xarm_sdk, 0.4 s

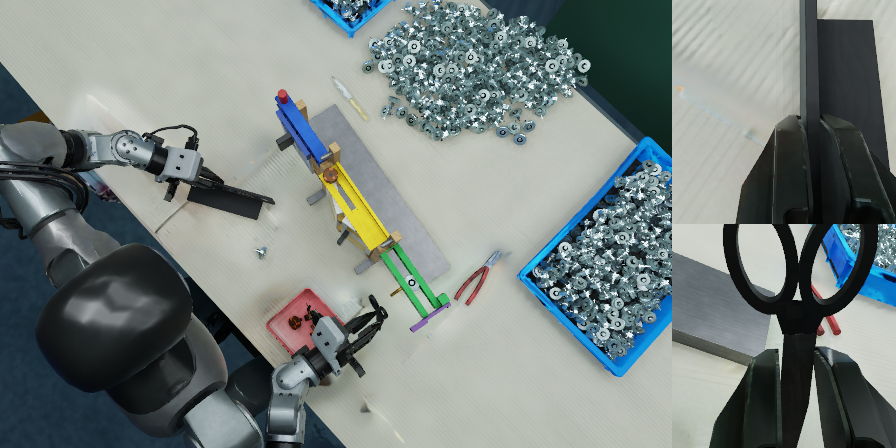R 240 -186 87, 97 -14 -18, -6 -93 36, 11. L 206 185 45, 41 -69 -60, -87 -50 -2, 5. Camera 201 -133 1013, 11 12 -99, 72 -69 0
right.set_servo_cartesian([240.0, -186.3, 87.3, 116.4, -66.2, 57.6])
right.set_gripper_position(119)
left.set_servo_cartesian([205.5, 184.6, 45.5, -178.5, -53.3, -61.2])
left.set_gripper_position(48)

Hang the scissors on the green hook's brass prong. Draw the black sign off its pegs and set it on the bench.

right.set_servo_cartesian([246.6, -174.8, 98.3, 98.1, -69.6, 73.9])
right.set_gripper_position(0)
left.set_servo_cartesian([199.5, 186.8, 39.7, -179.6, -52.6, -60.7])
left.set_gripper_position(0)
